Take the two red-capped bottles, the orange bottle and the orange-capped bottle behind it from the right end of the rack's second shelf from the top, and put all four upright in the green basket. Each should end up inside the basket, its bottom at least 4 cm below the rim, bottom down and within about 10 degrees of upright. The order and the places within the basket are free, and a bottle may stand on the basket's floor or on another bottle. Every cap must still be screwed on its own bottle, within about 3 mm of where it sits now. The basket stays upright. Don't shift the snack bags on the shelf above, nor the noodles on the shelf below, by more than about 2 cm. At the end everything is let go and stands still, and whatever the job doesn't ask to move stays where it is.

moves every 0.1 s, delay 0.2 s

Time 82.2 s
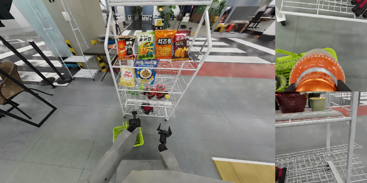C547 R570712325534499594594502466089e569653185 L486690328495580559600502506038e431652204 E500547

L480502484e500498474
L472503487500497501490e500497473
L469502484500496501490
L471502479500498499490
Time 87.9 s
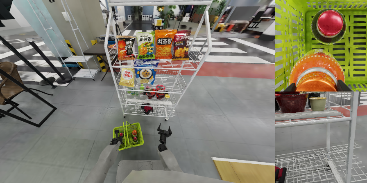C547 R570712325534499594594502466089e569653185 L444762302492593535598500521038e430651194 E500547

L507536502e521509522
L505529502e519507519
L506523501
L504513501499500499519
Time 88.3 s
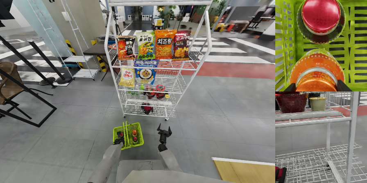C547 R570712325534499594594502466089e569653185 L447775302493594533598500520038e436653201 E500547

L499505502499500500519
L499501500499500500517
L499502497
L499504495
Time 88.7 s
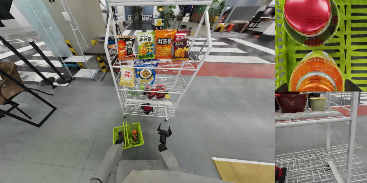C547 R570712325534499594594502466089e569653185 L449777303494594534598499520055e439654205 E500547

L498504496
L499503496
L500502497
L500502499
L498487500
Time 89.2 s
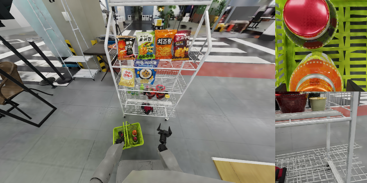C547 R570712325534499594594502466089e569653185 L449777303494594534598499520055e438654204 E500547

L496472499
L489456498503500501500
L483451494504500501500
L484448490506500501500
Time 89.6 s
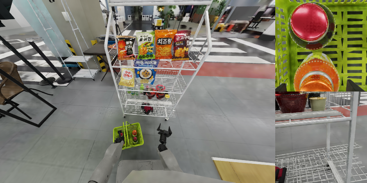C547 R570712325534499594594502466089e569653185 L448766305494593535598499520055e434652198 E500547

L487447488508500502500
L494446488510501502500e488486455
L498446488511501502500e492485456
L500447489508500502500
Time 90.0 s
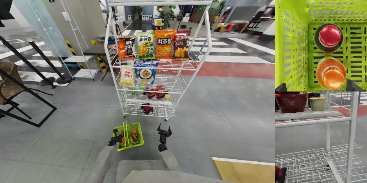C547 R570712325534499594594502466089e569653185 L441743303491589545598500520055e427647183 E500547

L502447491505500501500
L502458494
L498468498
L499485499
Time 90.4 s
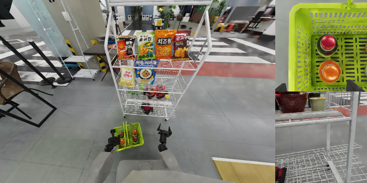C547 R570712325534499594594502466089e569653185 L441723300489584553598500520055e424643172 E500547

L501496499
L501501498
L500503497
L500502498
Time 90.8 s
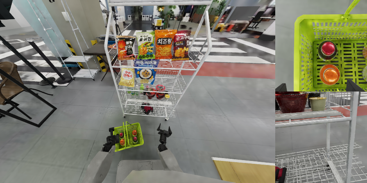C547 R570712325534499594594502466089e569653185 L441718301489584554598500520055e423641170 E500547

hold
hold
hold
hold
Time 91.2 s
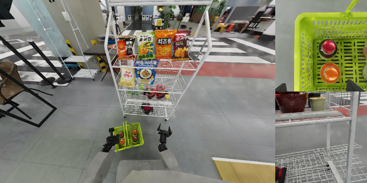C547 R570712325534499594594502466089e569653185 L441718300489584553598500520055e423641170 E500547

hold
hold
hold
hold
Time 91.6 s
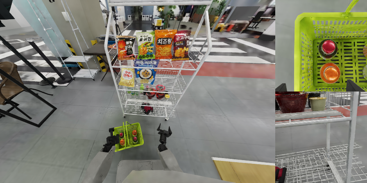C547 R570712325534499594594502466089e569653185 L441718300489584553598500520055e423641170 E500547

hold
hold
hold
hold
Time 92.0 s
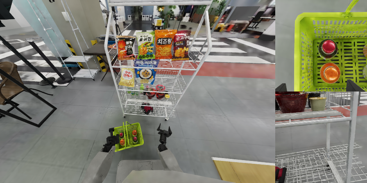C547 R570712325534499594594502466089e569653185 L441718300489584553598500520055e423641170 E500547

hold
hold
hold
hold
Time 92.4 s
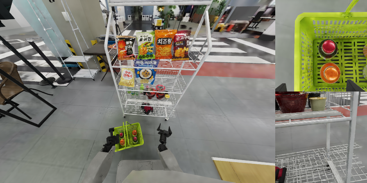C547 R570712325534499594594502466089e569653185 L441718300489584553598500520055e423641170 E500547

done
